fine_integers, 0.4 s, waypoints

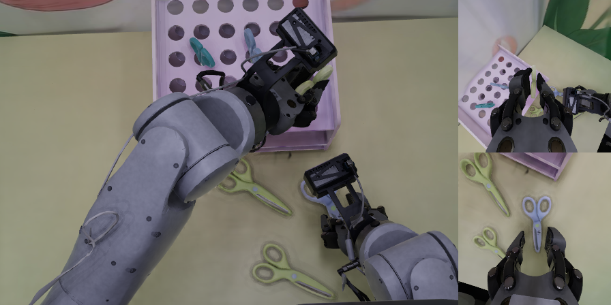R 353 -124 38, 44 22 -87, 44 -90 0, 42. L 497 -67 240, 52 -65 -55, -78 -63 0, 8. Camera 186 46 1037, 26 0 -97, 0 -100 0
35313,-12431,3836,-28579,-6551,-7451,4178,49658,-6698,24018,22092,-10572,11958,831

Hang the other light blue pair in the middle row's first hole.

35278,-12820,2598,-28615,-6584,-7417,4220,49744,-6810,23133,22083,-10580,11956,0
